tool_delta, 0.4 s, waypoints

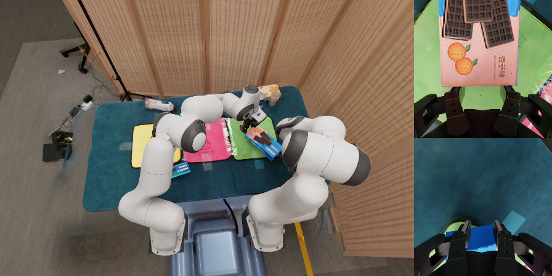R 380 1157 477, -31 95 -2, -73 -25 -64, 33. L 225 1156 651, 10 99 -10, -75 1 -67, 52. Camera 1228, -2 89 46, 100 2 0

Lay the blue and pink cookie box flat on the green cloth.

R443482521497503497501 L475487512500503499499
